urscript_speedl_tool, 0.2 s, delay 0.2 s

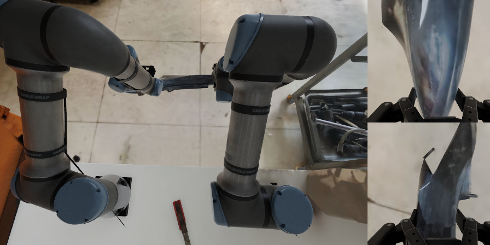R 174 929 561, -2 95 30, 8 30 -95, 70. L -244 948 522, 0 100 0, 8 0 -100, 71. Camera 1019, 0 95 31, 100 0 0

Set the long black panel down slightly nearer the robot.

speedl(in_tool([0.002, 0.022, 0.014, 0.00, 0.02, 0.06]), a=5) # right
rq_move(166) # right
speedl(in_tool([0.000, -0.016, 0.022, 0.00, 0.01, 0.07]), a=5) # left
rq_move(164) # left
